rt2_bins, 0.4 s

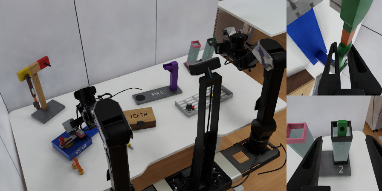R 433 -422 196, 96 -23 -13, -24 -97 -1, 59. L 359 312 100, 73 -5 -68, 68 16 72, 15. Camera -504 504 922, 68 -36 -65, -48 -88 -1

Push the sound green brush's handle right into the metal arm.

0 128 128 128 128 128 128 98 131 121 127 128 128 128 225
